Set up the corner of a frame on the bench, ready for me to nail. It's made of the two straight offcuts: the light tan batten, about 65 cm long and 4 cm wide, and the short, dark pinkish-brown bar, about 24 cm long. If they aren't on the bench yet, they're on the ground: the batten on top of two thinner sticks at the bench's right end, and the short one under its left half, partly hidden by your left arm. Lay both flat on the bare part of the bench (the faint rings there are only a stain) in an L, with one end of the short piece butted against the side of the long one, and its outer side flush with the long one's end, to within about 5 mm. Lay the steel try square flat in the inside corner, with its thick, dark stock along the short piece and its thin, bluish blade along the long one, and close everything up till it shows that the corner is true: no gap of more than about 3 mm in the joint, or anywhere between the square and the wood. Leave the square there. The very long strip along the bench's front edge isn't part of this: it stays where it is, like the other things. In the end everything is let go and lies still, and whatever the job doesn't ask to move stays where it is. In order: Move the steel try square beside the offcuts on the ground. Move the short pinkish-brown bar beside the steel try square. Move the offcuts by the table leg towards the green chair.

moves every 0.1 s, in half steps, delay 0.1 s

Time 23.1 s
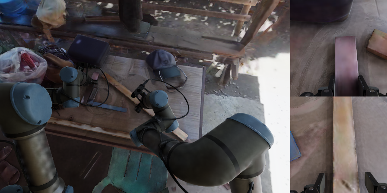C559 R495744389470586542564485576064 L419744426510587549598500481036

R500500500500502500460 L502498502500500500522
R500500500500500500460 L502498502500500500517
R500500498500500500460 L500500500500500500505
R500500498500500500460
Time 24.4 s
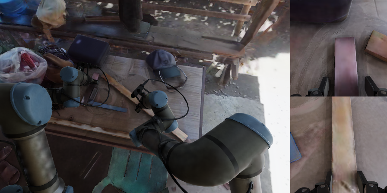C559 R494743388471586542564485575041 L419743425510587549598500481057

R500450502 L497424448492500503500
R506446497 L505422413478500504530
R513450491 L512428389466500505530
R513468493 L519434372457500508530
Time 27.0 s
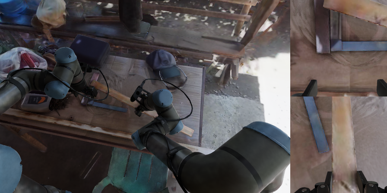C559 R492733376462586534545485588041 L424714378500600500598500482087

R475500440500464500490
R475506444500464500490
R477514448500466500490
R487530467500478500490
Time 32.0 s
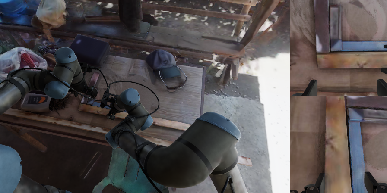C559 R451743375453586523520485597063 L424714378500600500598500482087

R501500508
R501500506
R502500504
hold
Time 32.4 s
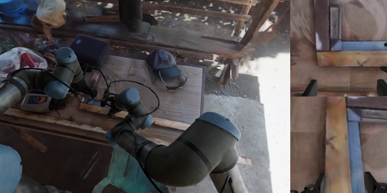C559 R451743376454586523520485597063 L424714378500600500598500482087

hold
R501494492
R501486484
R510470481
R517456486
R533440487
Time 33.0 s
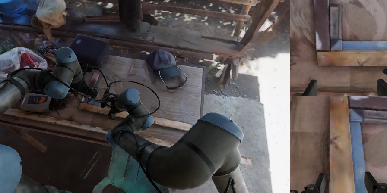C559 R452740374454586522520485597063 L424714378500600500598500482087

R539430487
R545422484
R543424484
R527450490
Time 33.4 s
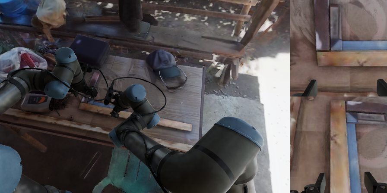C559 R459729372454586522520485597063 L424714378500600500598500482087

R512476495
hold
hold
hold
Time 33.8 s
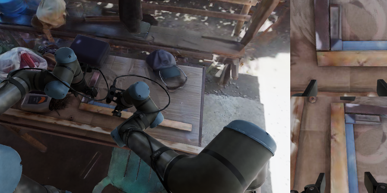C559 R462724371454586522520485597063 L424714378500600500598500482087

hold
hold
hold
hold
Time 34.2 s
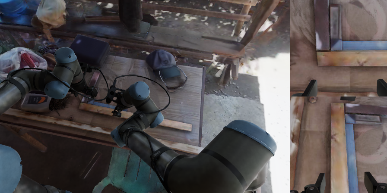C559 R462724371454586522520485597063 L424714378500600500598500482087

hold
hold
hold
hold
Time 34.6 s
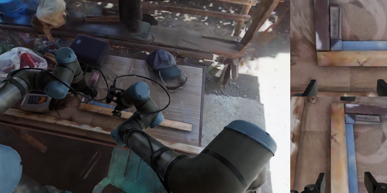C559 R462724371454586523520485597063 L424714378500600500598500482087

hold
hold
hold
hold
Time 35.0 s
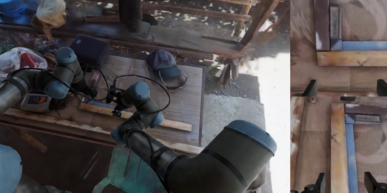C559 R462724371454586523520485597063 L424714378500600500598500482087

done
